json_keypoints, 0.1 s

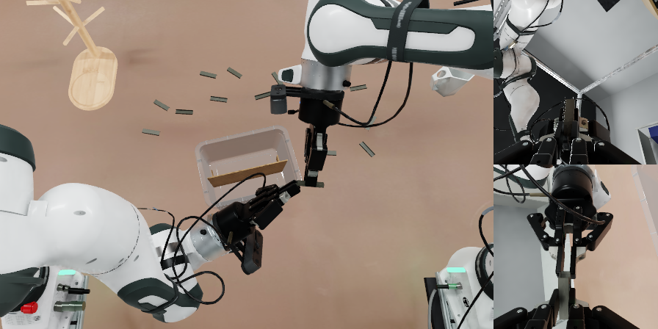R 157 -96 307, -74 8 -67, 67 -6 -74, 15. L 143 -61 289, 37 -81 45, 70 -7 -71, 13. Camera -93 20 1037, 36 1 -93, -1 -100 -1
{"right": {"points": [245.6, -105.2, 387.4, 145.1, -94.5, 320.4, 168.6, -96.6, 294.1]}, "left": {"points": [98.1, 36.3, 235.6, 154.4, -62.3, 277.7, 131.1, -60.0, 301.2]}}

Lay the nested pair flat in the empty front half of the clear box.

{"right": {"points": [242.8, -105.8, 389.0, 147.5, -95.1, 316.1, 160.9, -96.3, 301.2]}, "left": {"points": [97.1, 35.3, 237.4, 149.9, -63.0, 283.2, 133.6, -61.3, 299.6]}}
